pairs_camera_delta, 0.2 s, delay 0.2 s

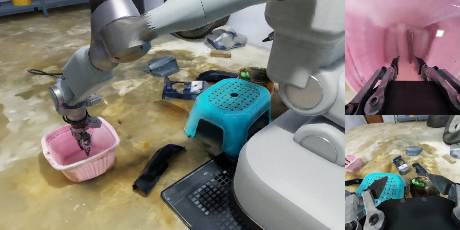R 422 -348 1139, -71 21 67, 52 -48 70, 101. L -341 141 980, -8 75 66, 71 51 -49, 36. Camera 778, 0 -81 -59

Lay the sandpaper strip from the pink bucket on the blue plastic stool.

L: position x=+2 y=+8 z=+4 rotation rx=-0.1 ry=-0.5 rz=-1.3 grip=-1
